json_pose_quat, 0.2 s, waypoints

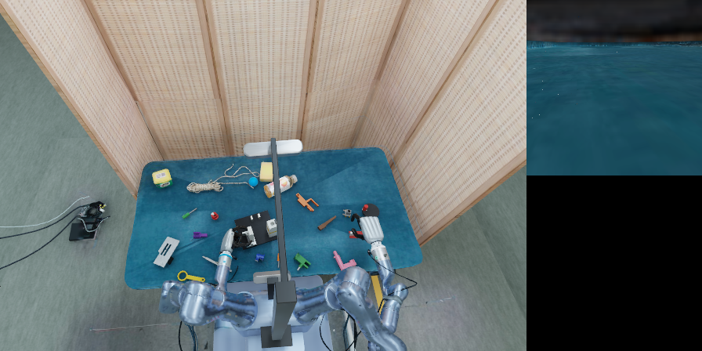R 319 -364 193, 36 71 -60, 85 0 52, 29, tips -31 99 111, -51 120 134, -52 87 95, -55 85 65, -70 83 53. L 353 90 62, 26 -97 1, 97 26 0, 57, tips 26 92 127, 45 135 141, 38 76 82, 48 74 63, 62 70 51. Camera -181 36 1406, 54 -2 -84, -6 -100 -1
{"right": {"position": [0.319, -0.364, 0.193], "rotation": [0.088, -0.554, -0.702, -0.439], "gripper": 0.029, "thumb": [-0.031, 0.099, 0.111], "index": [-0.051, 0.120, 0.134], "middle": [-0.052, 0.087, 0.095], "ring": [-0.055, 0.085, 0.065], "little": [-0.070, 0.083, 0.053]}, "left": {"position": [0.353, 0.090, 0.062], "rotation": [0.564, 0.430, 0.558, -0.430], "gripper": 0.057, "thumb": [0.026, 0.092, 0.127], "index": [0.045, 0.135, 0.141], "middle": [0.038, 0.076, 0.082], "ring": [0.048, 0.074, 0.063], "little": [0.062, 0.070, 0.051]}}

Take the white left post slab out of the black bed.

{"right": {"gripper": 0.034}, "left": {"position": [0.353, 0.086, 0.062], "rotation": [0.564, 0.430, 0.558, -0.431]}}
